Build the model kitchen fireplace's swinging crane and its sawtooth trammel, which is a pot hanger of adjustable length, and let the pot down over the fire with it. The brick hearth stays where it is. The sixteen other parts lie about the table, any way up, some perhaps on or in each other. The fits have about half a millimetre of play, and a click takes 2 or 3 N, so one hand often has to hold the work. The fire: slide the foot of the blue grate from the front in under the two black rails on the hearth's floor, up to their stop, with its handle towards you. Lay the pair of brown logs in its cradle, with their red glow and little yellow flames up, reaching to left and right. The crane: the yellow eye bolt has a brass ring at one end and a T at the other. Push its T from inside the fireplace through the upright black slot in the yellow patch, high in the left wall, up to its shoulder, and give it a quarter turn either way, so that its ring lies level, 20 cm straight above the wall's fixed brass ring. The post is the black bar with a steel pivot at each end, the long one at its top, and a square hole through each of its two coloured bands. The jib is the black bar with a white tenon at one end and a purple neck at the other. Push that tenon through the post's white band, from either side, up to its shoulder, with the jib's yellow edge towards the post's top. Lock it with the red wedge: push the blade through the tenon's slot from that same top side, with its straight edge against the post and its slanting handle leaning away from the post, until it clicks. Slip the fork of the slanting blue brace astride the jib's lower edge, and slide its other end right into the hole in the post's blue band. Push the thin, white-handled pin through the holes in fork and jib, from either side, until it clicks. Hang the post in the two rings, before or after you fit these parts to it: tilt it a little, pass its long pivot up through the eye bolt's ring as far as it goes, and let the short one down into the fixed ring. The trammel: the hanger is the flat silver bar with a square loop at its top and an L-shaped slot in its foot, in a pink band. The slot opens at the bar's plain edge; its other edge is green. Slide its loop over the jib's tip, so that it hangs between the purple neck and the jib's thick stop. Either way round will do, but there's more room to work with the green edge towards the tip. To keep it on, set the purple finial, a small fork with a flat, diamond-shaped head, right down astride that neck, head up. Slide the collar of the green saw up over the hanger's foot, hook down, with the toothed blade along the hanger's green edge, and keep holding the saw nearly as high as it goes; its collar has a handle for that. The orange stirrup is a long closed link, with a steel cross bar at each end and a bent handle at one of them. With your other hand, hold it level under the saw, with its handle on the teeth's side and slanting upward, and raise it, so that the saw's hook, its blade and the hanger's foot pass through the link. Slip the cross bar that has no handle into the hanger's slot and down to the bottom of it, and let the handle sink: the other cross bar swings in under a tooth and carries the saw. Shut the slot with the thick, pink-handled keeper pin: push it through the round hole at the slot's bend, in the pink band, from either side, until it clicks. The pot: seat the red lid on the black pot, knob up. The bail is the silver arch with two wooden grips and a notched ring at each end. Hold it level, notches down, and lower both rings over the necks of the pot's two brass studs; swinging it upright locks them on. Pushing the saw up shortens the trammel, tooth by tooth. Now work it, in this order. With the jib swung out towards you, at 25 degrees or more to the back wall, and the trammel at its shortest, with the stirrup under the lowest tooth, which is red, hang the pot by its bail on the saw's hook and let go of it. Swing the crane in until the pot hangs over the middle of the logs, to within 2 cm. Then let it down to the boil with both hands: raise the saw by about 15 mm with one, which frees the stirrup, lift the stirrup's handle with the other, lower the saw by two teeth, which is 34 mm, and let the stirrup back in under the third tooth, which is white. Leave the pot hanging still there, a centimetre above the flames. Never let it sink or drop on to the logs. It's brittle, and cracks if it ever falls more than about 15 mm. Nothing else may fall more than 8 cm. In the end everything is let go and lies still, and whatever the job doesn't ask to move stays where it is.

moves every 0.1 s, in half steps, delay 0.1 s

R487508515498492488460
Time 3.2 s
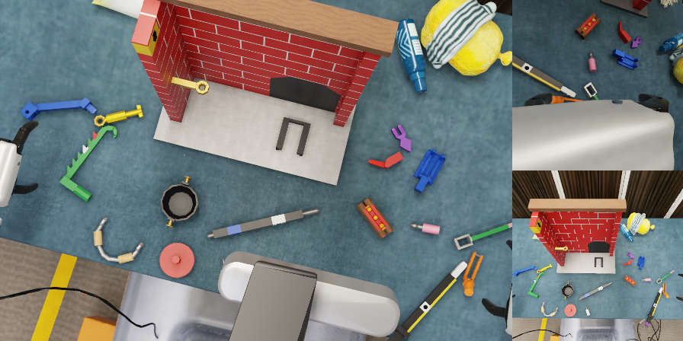C580 R605795258469580551526456586102e604723180 L402795310551578537510452587102e371726235

R473514530495486476460
R449524553493474463464
R438532565489468453485
R426542578487460445493
R423548583486458442500
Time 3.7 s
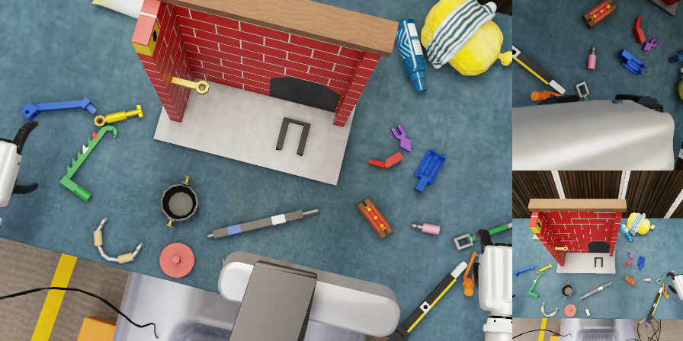C580 R596800269489591540494459591044e604726189 L402795310551578537510452587102e371726235

R423554585486458440500
R427556584484458440500
R436562578485460446500
R445564574486464450500
R469566557490474461500
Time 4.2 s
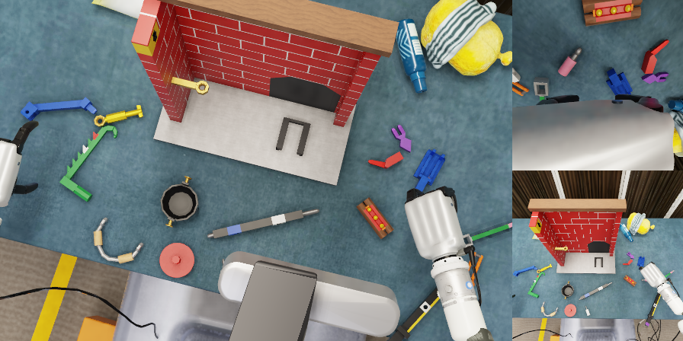C580 R580814289527591532447487584044e601730208 L402795310551578537510452587102e371726235

R483560548493482473500
R502548530495490485500
R506534519499496494500
R507518507
R500508502
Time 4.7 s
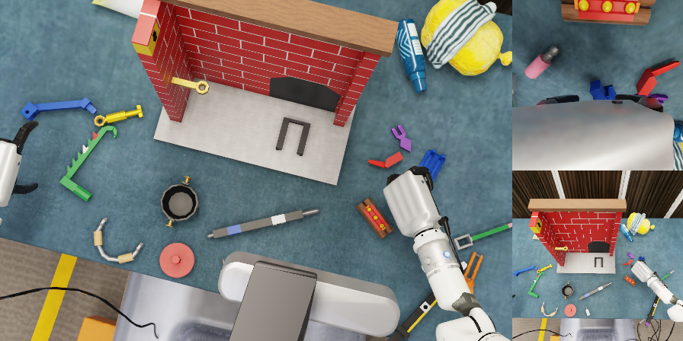C580 R578825298539587531437500577044e596736218 L402795310551578537510452587102e371726235

hold
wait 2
R505512503
R510524508
R514528509
R510522508
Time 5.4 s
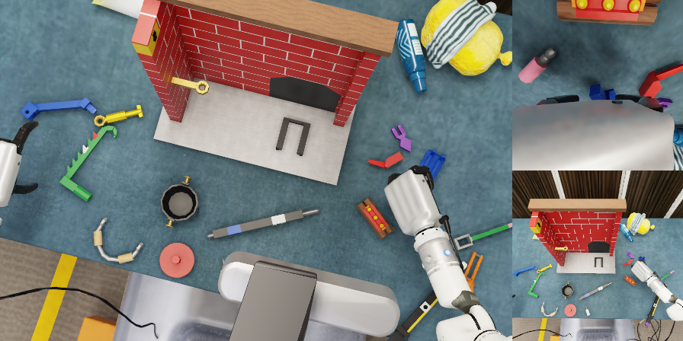C580 R579829299538587531437500577044e594739219 L402795310551578537510452587102e371726235

R509518506
R505510503
R505510503
R505510505
R507514505
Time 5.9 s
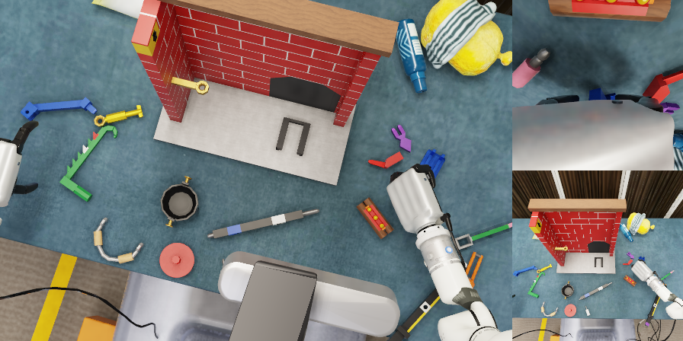C580 R581832300539587531437500577044e592743219 L402795310551578537510452587102e371726235

R503508504
R500504502500498498492
R500502500500498500492
R502504500500498500488
R502504500500500500492
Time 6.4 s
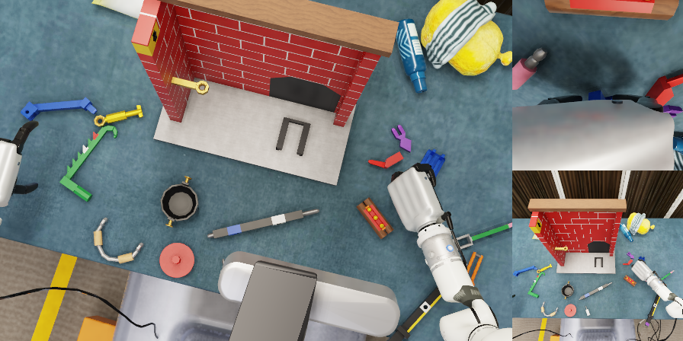C580 R582834301538587532436500577034e591745220 L402795310551578537510452587102e371726235

R502504502500500500488
R502504502500500500492
R502502500500500498480
R498500500500500500484
R498500500500500500488
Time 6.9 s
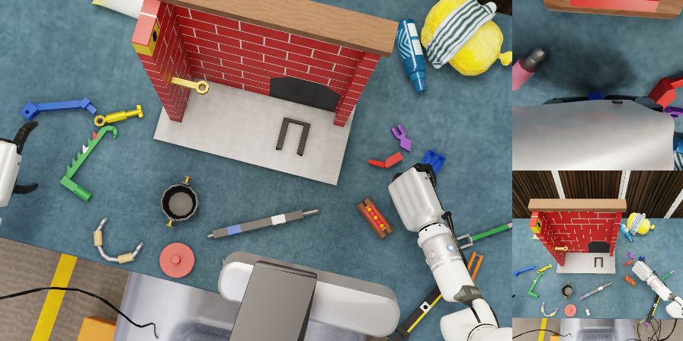C580 R582835301539587532436501577017e590745220 L402795310551578537510452587102e371726235

R500500500500500500488
R500500500500500500488
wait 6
R500480500
R500462500
R482440500500498500490
R462432495500496500490
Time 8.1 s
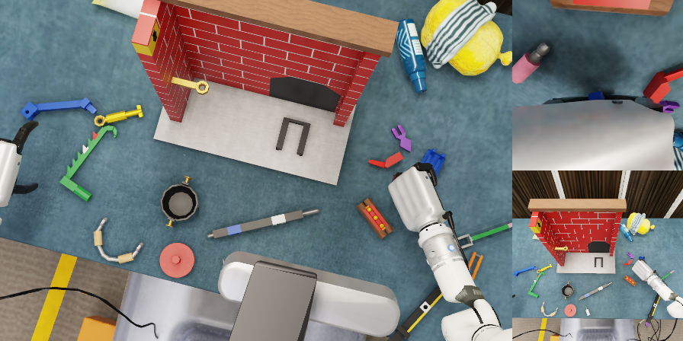C580 R582830301539586532436501577016e592741220 L402795310551578537510452587102e371726235

R418440490499490504490
R395452484499488504490
R374472480499486504490
R372484481499488504490
R366500482497486505490
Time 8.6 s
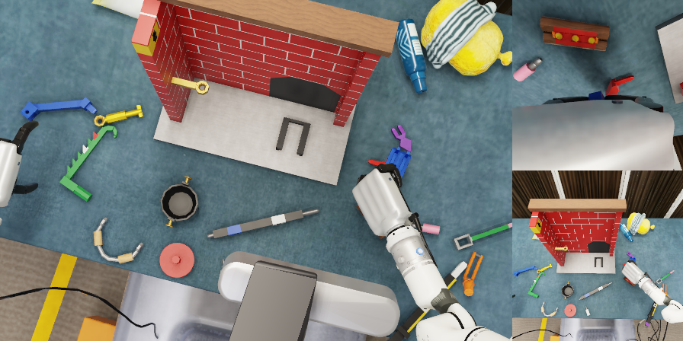C580 R560819298537586535429501570016e595733222 L402795310551578537510452587102e371726235

R362508481497486505490
R368518481499486504490
R368524483499488506490
R384528489498490502490
R395528494498490502490
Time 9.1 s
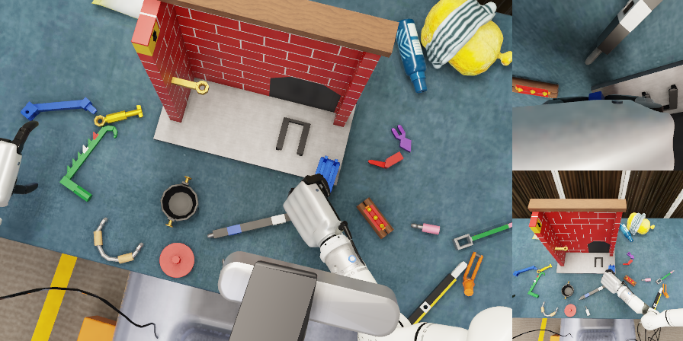C580 R528823294531587538421501562016e586743228 L402795310551578537510452587102e371726235

R417530502500492502490
R434530509
R464526515500498500490
R484520520
R499510515
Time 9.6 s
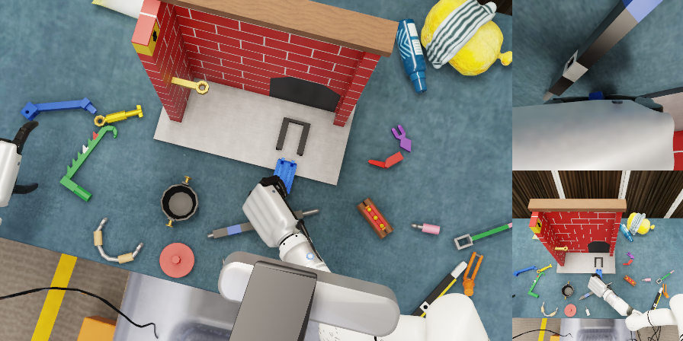C580 R512830295528588539418500558016e575751232 L402795310551578537510452587102e371726235

R499504506
hold
hold
hold
hold
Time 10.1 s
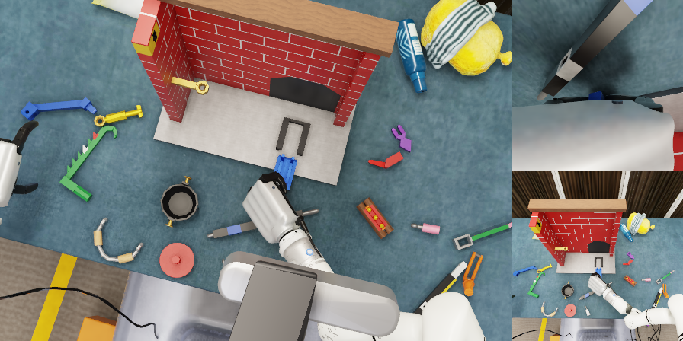C580 R512830297528588539418500558016e574752233 L402795310551578537510452587102e371726235

R501502504496498503490
R504504509495498505490
R508502511
R508502511
R504506509502500498490
R504504511
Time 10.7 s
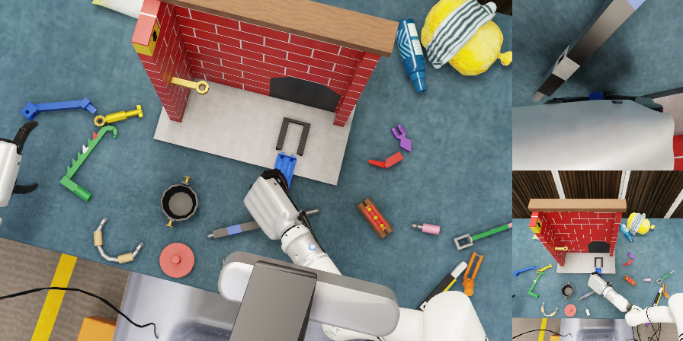C580 R512831298526589538418500557016e574751233 L402795310551578537510452587102e371726235

R502502510
R504500509
R504500511
R505500513
R507500515
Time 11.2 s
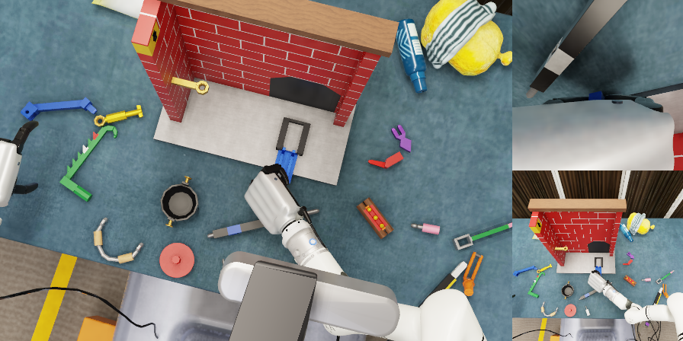C580 R512832301526589538418500557016e573751234 L402795310551578537510452587102e371726235

R507500515
R507500515
R507500517
R507500515
R507500515
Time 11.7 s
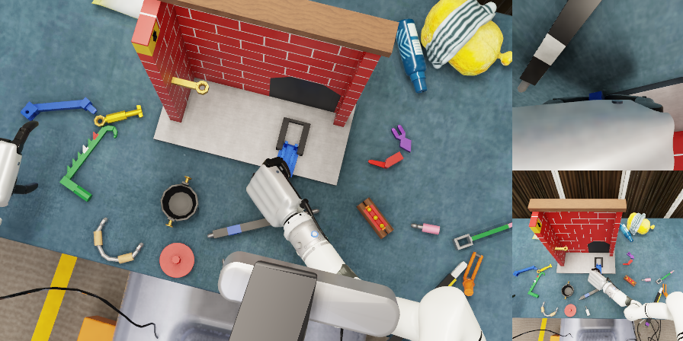C580 R513832304526589538418500557016e572750235 L402795310551578537510452587102e371726235

R507498515
R507498515
R500500500500500500490
R500500500
hold
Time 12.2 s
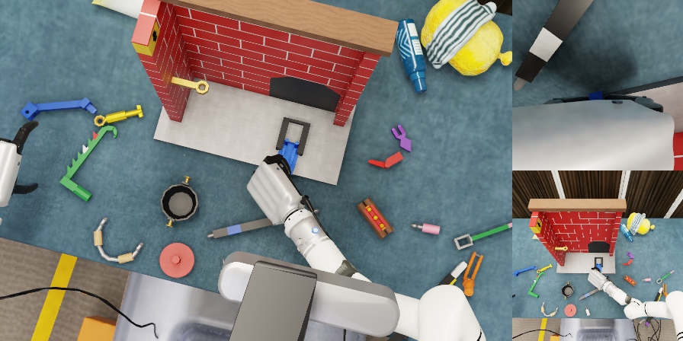C580 R513832305526589537417500556016e572750236 L402795310551578537510452587102e371726235

hold
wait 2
R502498500
R504498499500498500490
R504498499
hold
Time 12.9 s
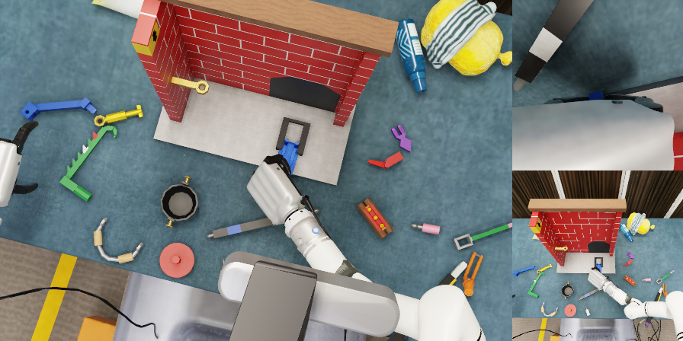C580 R513832305525589537417500556016e572750236 L402795310551578537510452587102e371726235

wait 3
R503498504
R503498504
hold
hold
R503500516500498500490
R504500518
R508492511
R510494520e499494504
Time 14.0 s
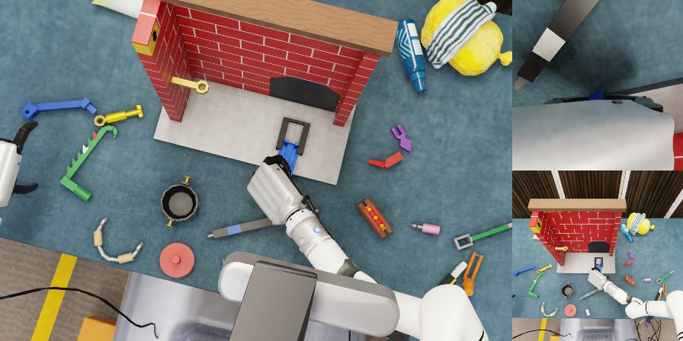C580 R513832305524590537416500555016e573749236 L402795310551578537510452587102e371726235

R510496518
R513490512505502497490
R516482509510502498490
R516482507506502501490
R509494513500498500490
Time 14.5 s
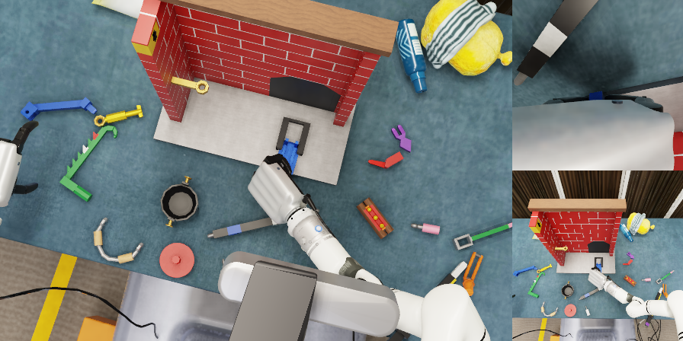C580 R514832305525589538415501553016e573748236 L402795310551578537510452587102e371726235

R502502518
R500504520507498496490
R506494511512500498490
R511484502508500500490
R512482498
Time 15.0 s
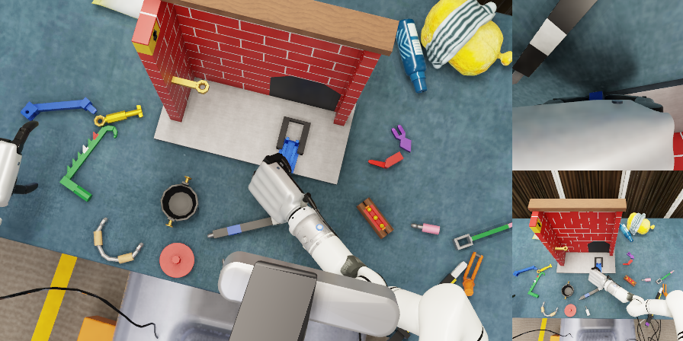C580 R514832306524588541414500551016e572749236 L402795310551578537510452587102e371726235

R505494505500496500490
R496502513
R496506519505498497490
R504498511507500496490
R509490502
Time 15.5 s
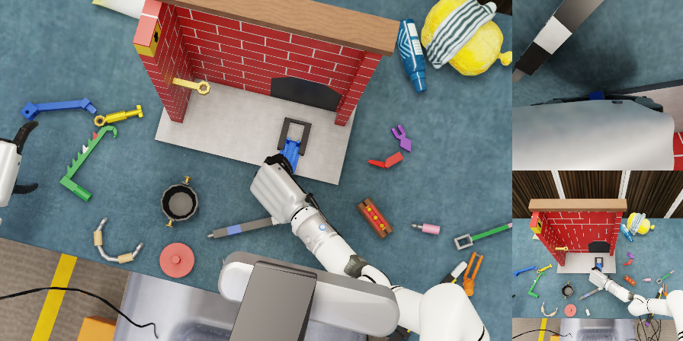C580 R514833306524588542413501549016e573748236 L402795310551578537510452587102e371726235

R514484497
R509490502498500502490
R500500510498496500490
R495506517504494497490
R498504513509498496490
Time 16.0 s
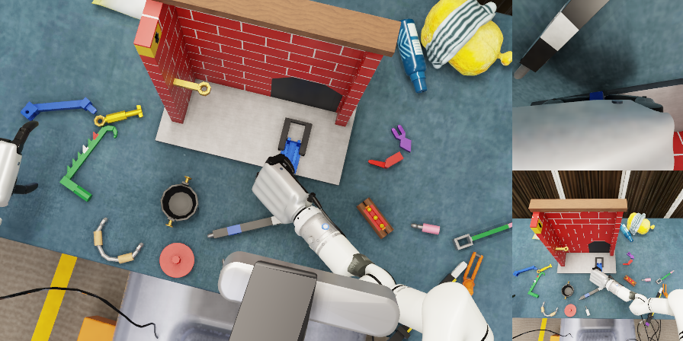C580 R515832306523588542412501547016e574747237 L402795310551578537510452587102e371726235

R502494502510502500490
R507486496
R506488499500500502490
R499498506498494498490
R493506514504494497490
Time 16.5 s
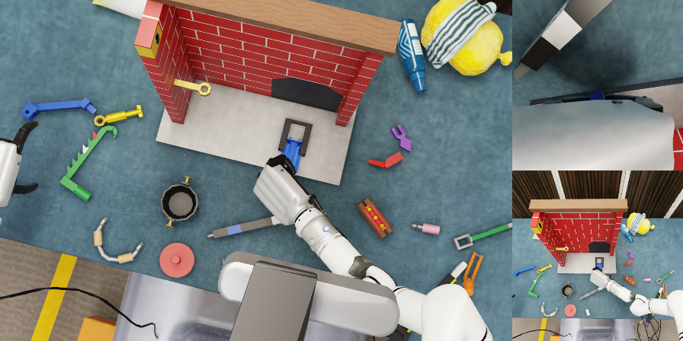C580 R516832306524586544411501546016e573748236 L402795310551578537510452587102e371726235

R494504513507498496490
R498502502
R504494497
R507488496
R506490501
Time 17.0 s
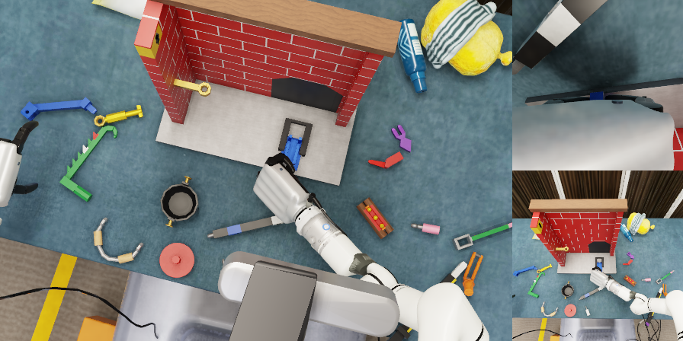C580 R516832307525585547410501544016e572748237 L402795310551578537510452587102e371726235

R500500508500496500490
R494506513504496497490
R496504513507498495490
R497500505506500499490
R498498502
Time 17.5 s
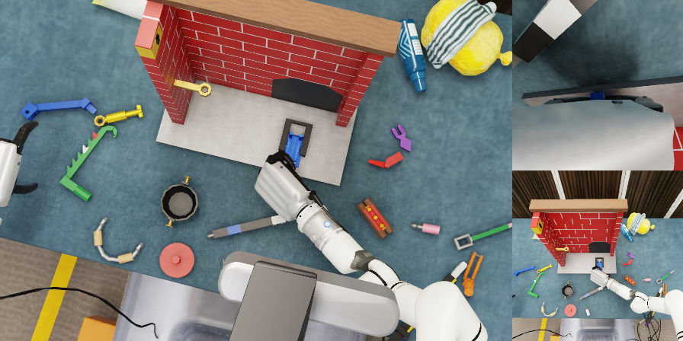C580 R517833309525583549410502543016e572748237 L402795310551578537510452587102e371726235

R498498502
R499498506
R499498506
R499498504
R499498504
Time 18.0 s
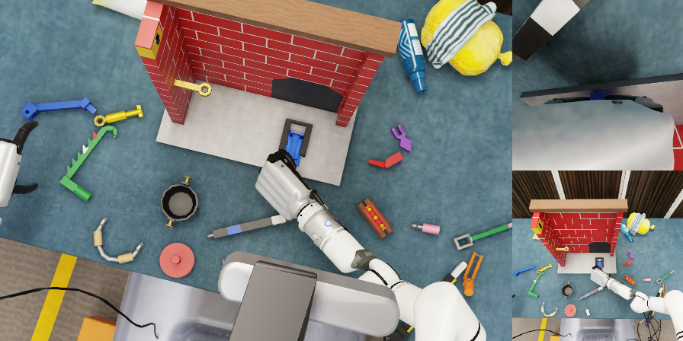C580 R517832309525583550410502543016e571749237 L402795310551578537510452587102e371726235

R499498504
R499500504
R500500500
hold
hold
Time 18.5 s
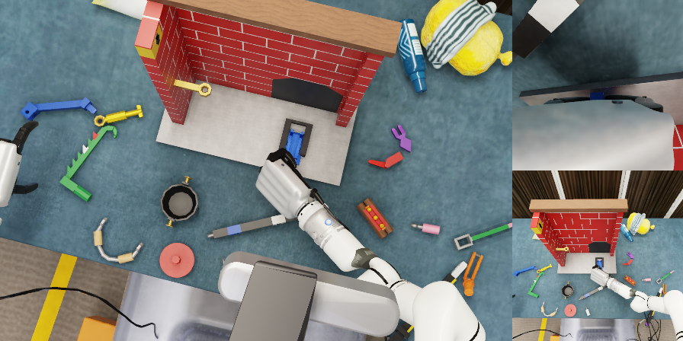C580 R517832310525583550410501543016e571749237 L402795310551578537510452587102e371726235

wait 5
R498500500498502500490
R496500501498504498490
hold
R496500501496504499490
R496500501496504499490
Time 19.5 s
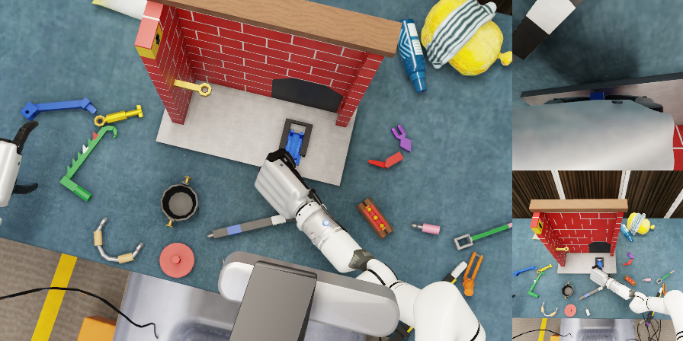C580 R517832310527583549411503545016e571749237 L402795310551578537510452587102e371726235

R494500501496504501490
R494500501496504501490
R494500501496504499490
R494500501
R494500499
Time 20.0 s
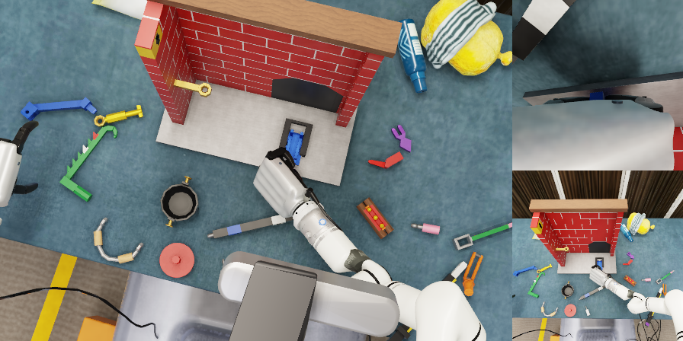C580 R517832310530584546412505548015e571748237 L402795310551578537510452587102e371726235

R494500501
R494500501
R494500501
R494500501
R494500501
R494500501
R494500501
R494500499
R494500499
R494500499
R494500499
R488504502495496503490
R486508503495494505490
R494500499500496498490
R487508505494496501490e489500506
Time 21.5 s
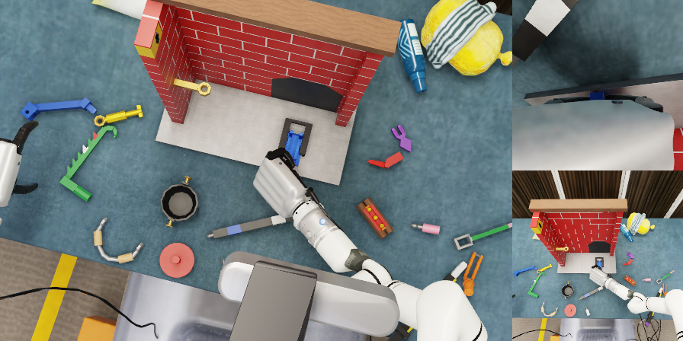C580 R517832310529585545412504548016e572748237 L402795310551578537510452587102e371726235

R483512507494502499490
R484506501494504499490e491500506
R480508504490504500490e487498509
R475512507490504500490
R468518514488506500490e470506514
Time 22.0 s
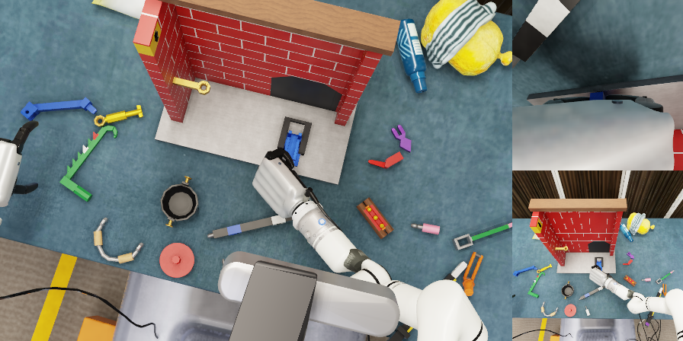C580 R516832310529585544413505549016e572747238 L402795310551578537510452587102e371726235

R500500500500500500490
R500500500500500500490
hold
hold
hold
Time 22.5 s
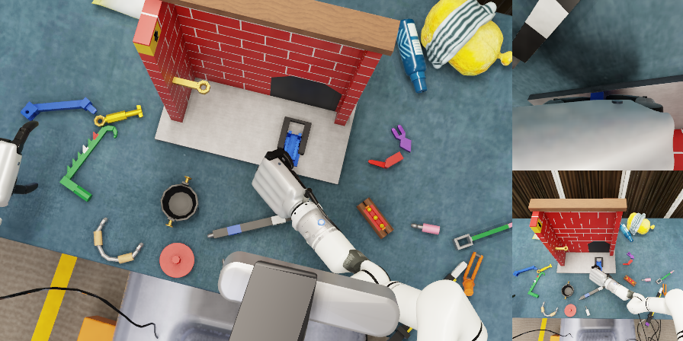C580 R516832309529585544413505548016e572747238 L402795310551578537510452587102e371726235

hold
hold
R498500500498500500490
R496500501496502501490
R496502501495502503490
R496502501
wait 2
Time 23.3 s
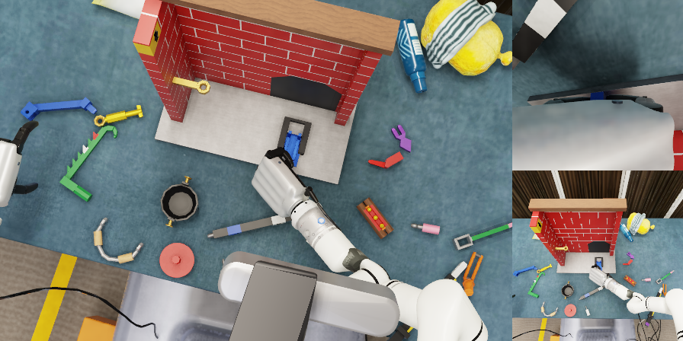C580 R516832309528586542413505549016e572747238 L402795310551578537510452587102e371726235

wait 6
R503496504502498500490
R505494503
R505496505
R500502510498498502490
R496510513
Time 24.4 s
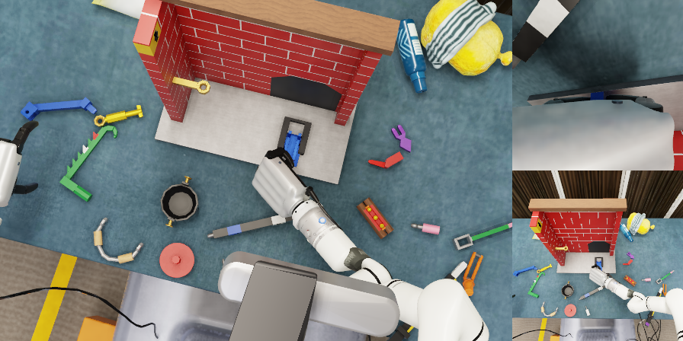C580 R516832309527587542412504548016e572747238 L402795310551578537510452587102e371726235

R500504512
R505496503498498498490e501490506
R503502505495498497490
R503500504
R499504506
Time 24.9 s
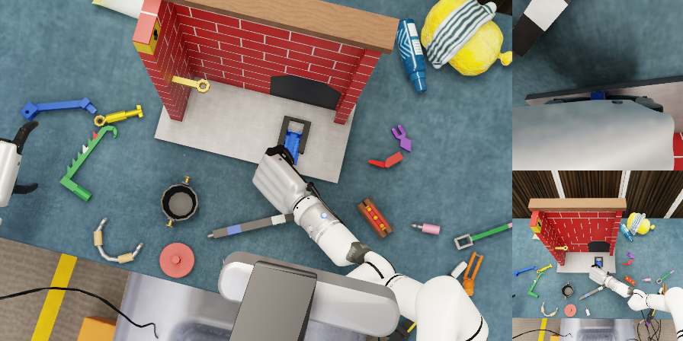C580 R516832310526587541411505546016e571745239 L402795310551578537510452587102e371726235

R499504504
R501504504500500502490
R504496499
R507488496500500498490
R507490496496498499490
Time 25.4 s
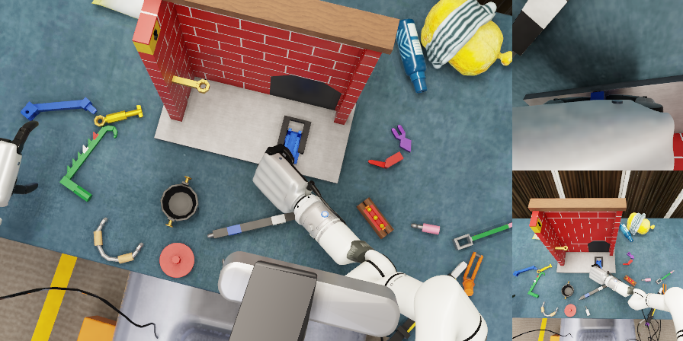C580 R516832310526588541411505546016e571745239 L402795310551578537510452587102e371726235

R501500506494496501490
R496508513
R495510515
R493510507
R495506505496498501490e491498506
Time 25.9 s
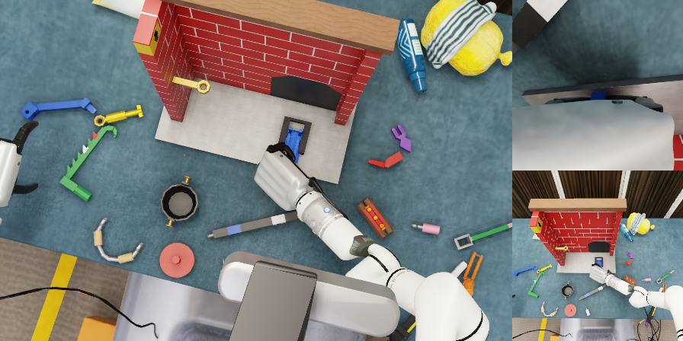C580 R516833311525589539410506544016e571743241 L402795310551578537510452587102e371726235

R500498502e497490507
R493508514494496499490e482496512
R493512516499496494490
R497502505e493500504
R497504505498496498490e491498506
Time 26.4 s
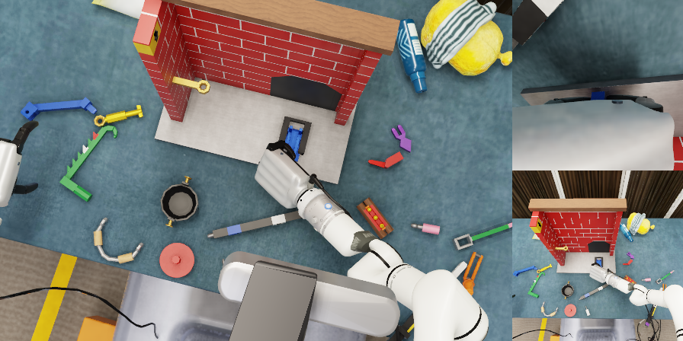C580 R517832312525589538410507542016e570742242 L402795310551578537510452587102e371726235

R496510509
R500502502
R503496495498498498490e505488503
R504498497
R500502502
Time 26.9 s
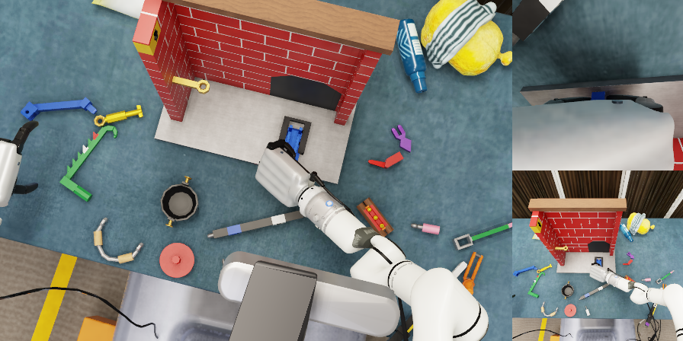C580 R517832312525590537409508540016e570741242 L402795310551578537510452587102e371726235

R495510507
R492512510
R500500500
R500500500500500500490
hold
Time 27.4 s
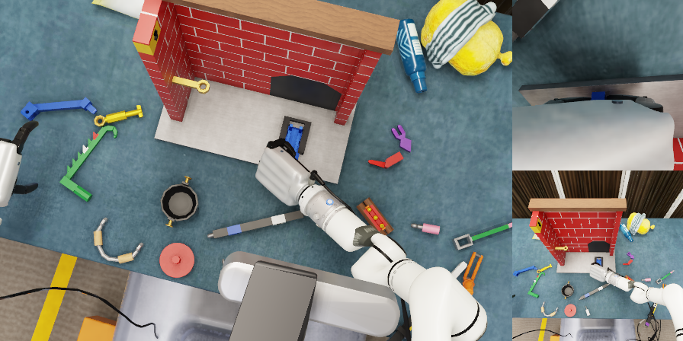C580 R517833313524590537409508540016e569741243 L402795310551578537510452587102e371726235

hold
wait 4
R500500500502502500490
R500500500502504500490
R498500498502506502490
R498500498502506502490
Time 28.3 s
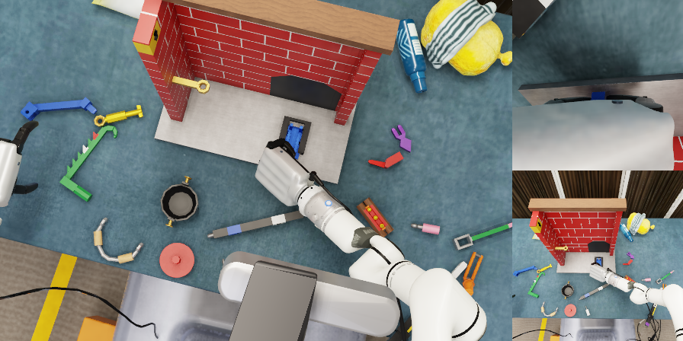C580 R517833313526588539409508541016e569742242 L402795310551578537510452587102e371726235

R498500498502506502490
hold
R496500499502506502490
R496500499502506502490
R495500497503506504490
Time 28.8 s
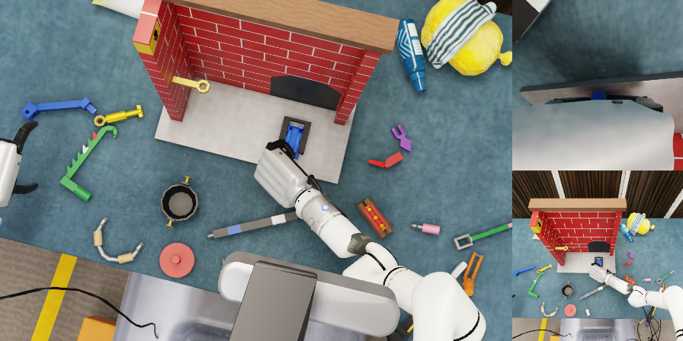C580 R517833313528587541411508545016e570744241 L402795310551578537510452587102e371726235

R496500499503506504490
R493500497503506504490
R493500497502506502490
R493500497
R493500497
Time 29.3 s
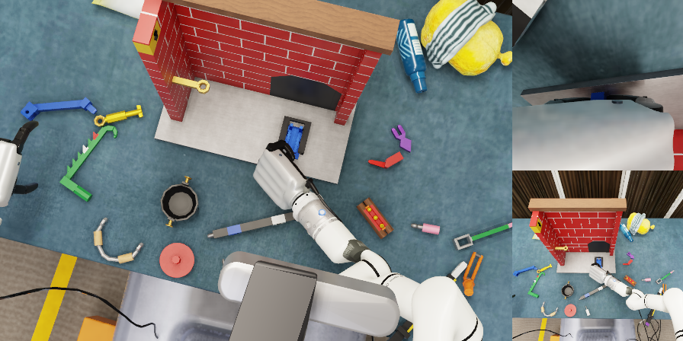C580 R517833313530585543413506549016e570747239 L402795310551578537510452587102e371726235

R494500499
R494500499
R493500497
R493500497
R494500499
R494500499
R493500497
R497498496
R497498496
R495498497
R495498497
R484516511488492500490
R480524514484488501490
R478524514486490501490e468492523
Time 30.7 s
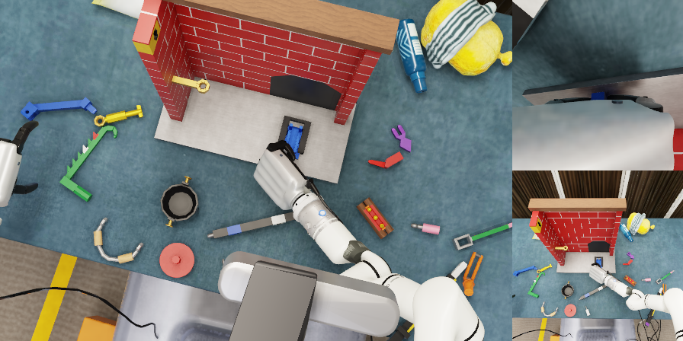C580 R517832312529586542413505549017e570747239 L402795310551578537510452587102e371726235

R480526520487496498490e465500519
R500500500500500500490
R500500500500500500490
R499504504
hold
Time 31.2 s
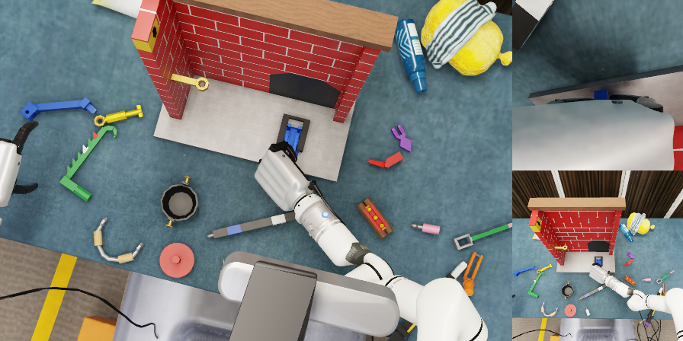C580 R517831312526587541414502550017e572746238 L402795310551578537510452587102e371726235

hold
hold
R496502489
R494502479
R492502471
R493502473
